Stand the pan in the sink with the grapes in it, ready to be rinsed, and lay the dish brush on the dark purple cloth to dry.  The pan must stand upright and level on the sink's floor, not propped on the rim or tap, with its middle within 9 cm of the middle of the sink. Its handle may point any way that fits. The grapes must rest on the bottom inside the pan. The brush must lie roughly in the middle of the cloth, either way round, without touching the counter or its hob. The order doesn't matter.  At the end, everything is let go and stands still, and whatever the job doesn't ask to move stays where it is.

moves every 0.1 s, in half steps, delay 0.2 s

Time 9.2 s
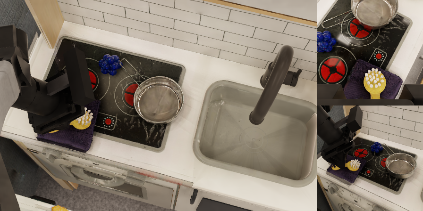C569 R453708319546588509525497403031

R543434580508472484512
R566468610511458472524
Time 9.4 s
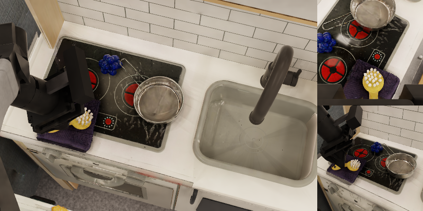C569 R453706319547588508525496403031

R576498627509450465514
R569520625507450467518
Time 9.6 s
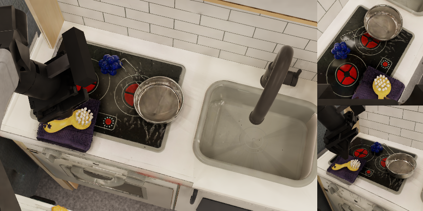C569 R456699324548587514529500404045

R557522620508454471507
R533508589507468479506
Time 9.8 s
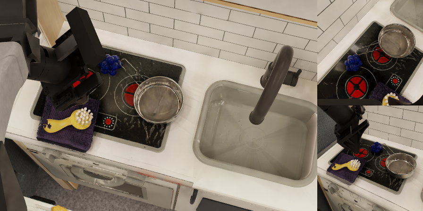C569 R464698334553581524542499409062

R514498564507478487500
R502496540506488493500
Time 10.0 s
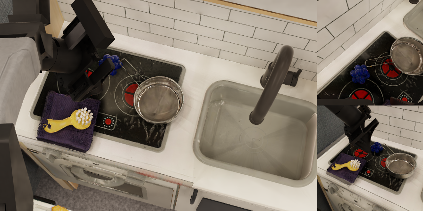C569 R468700340555578529550497414069

R497502526503492497500
R497506518
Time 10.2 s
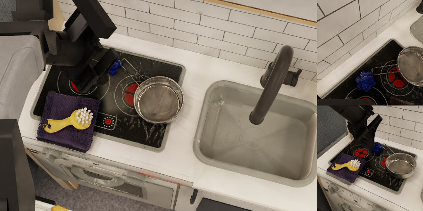C569 R470700344556576534554497416069

R496508515
R496508514
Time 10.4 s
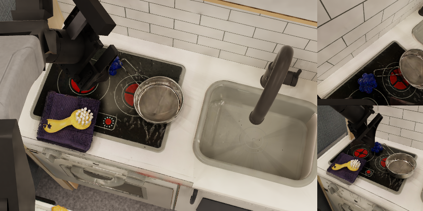C569 R470699345556575535556497417069

R497508510
R499504504
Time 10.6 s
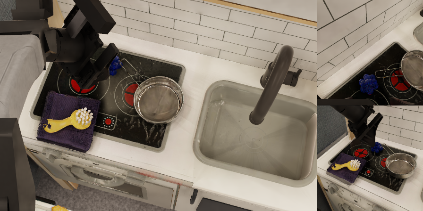C569 R470699346556575536556497417069

hold
hold
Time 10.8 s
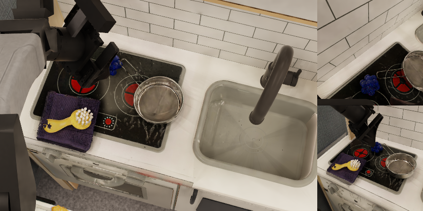C569 R470700347556575536557497418069

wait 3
R506516508
R513530514
R516540517
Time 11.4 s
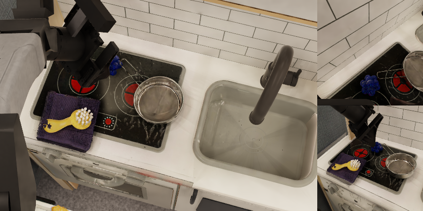C569 R470700347556575536557497418069

R515532512
R514526510
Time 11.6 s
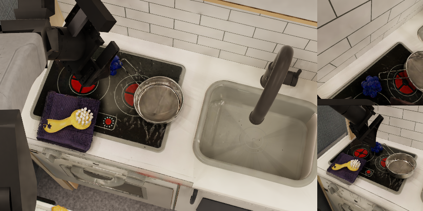C569 R470702348556575536557497418069

R511522507
R509524506
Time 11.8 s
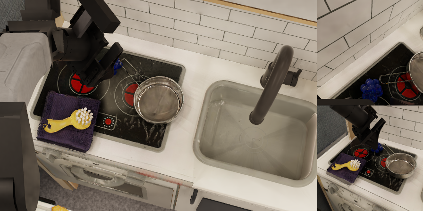C569 R472705349557575535556496418069

R508528502
R509530498
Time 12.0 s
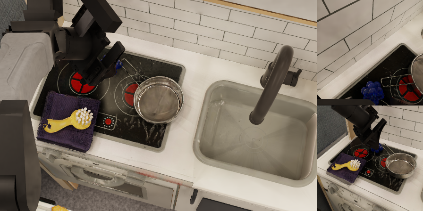C569 R473706350557574536556497417069

R507530498
R507530496
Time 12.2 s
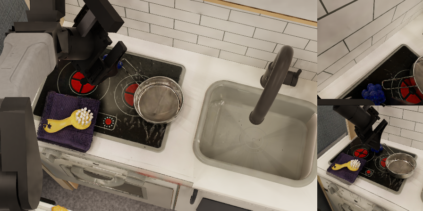C569 R474707351557573537556498417069

R504528493
R501524490495498503500
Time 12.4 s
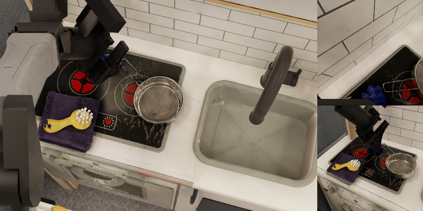C569 R474708352557573537556498417069

R497522487495498503500
R497520487495498505500
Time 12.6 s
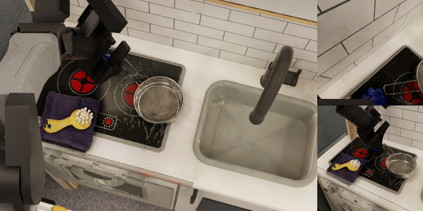C569 R475709353557573537556498417069

R498522485495500505500
R498522485493500504500
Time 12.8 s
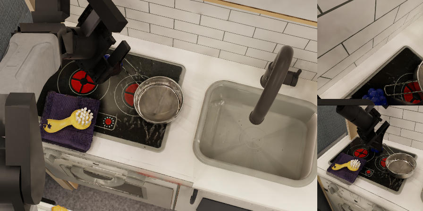C569 R475709353557573537556498417069

R498520485493500502500
R499514489
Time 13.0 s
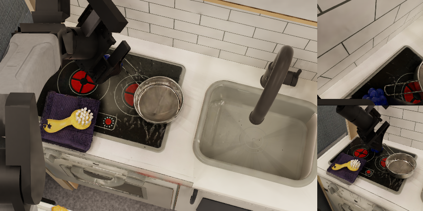C569 R475709353557573537556498417069

R498508491
R499502496
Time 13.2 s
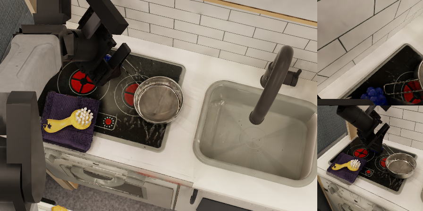C569 R475711352557574536556497418069

hold
hold
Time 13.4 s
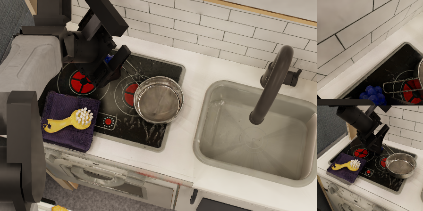C569 R475711351556574536557497418069

R501500498500500500460
R501500498500500500460
R501500498500500500460
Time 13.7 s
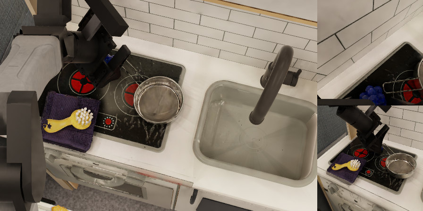C569 R475711351556574536557497418062

R501498498500500500460
R501498498500500500461
